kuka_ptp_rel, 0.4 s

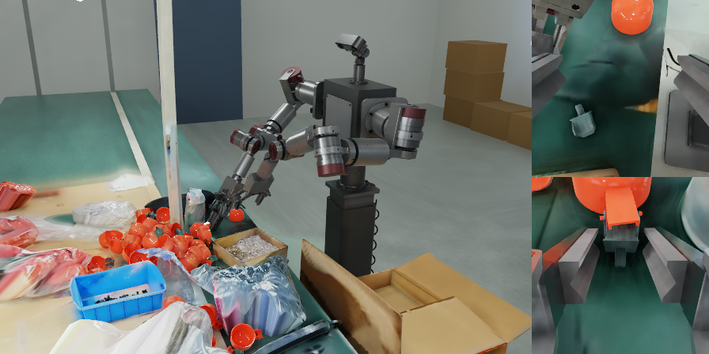R joints 155 -107 -106 -41 -5 74 27, 541 -24 22, 55 12 -83, 24 -97 2, 33. L joints -9 62 26 -97 -96 25 -1, 416 34 111, 9 -61 -78, -99 -14 0, 75. Camera 940 1676 854, -32 -88 -34, -94 34 0

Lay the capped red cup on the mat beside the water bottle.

R: PTP_REL {A1 -0.49, A2 0.04, A3 0.08, A4 -5.35, A5 -0.07, A6 4.77, A7 -0.45}
R: GRIP(42.2)
L: GRIP(76.4)
